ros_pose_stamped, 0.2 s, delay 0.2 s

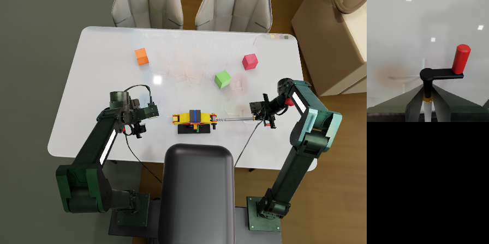R 393 -284 68, -13 35 -93, -99 -5 12, 12. L 352 248 152, 37 -18 -91, 91 27 32, 63. Camera 46 49 949, 34 2 -94, 3 -100 -1
right_pose: {position: {x: 0.3929, y: -0.2843, z: 0.0676}, orientation: {x: -0.702, y: 0.686, z: 0.172, w: 0.084}}
right_gripper: {position: 0.0120}
left_pose: {position: {x: 0.3521, y: 0.2480, z: 0.1522}, orientation: {x: 0.602, y: 0.770, z: 0.043, w: 0.209}}
left_gripper: {position: 0.0634}

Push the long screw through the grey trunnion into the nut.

right_pose: {position: {x: 0.3928, y: -0.2850, z: 0.0680}, orientation: {x: -0.700, y: 0.687, z: 0.175, w: 0.086}}
right_gripper: {position: 0.0000}
left_pose: {position: {x: 0.3521, y: 0.2478, z: 0.1521}, orientation: {x: 0.602, y: 0.770, z: 0.043, w: 0.209}}
left_gripper: {position: 0.0635}
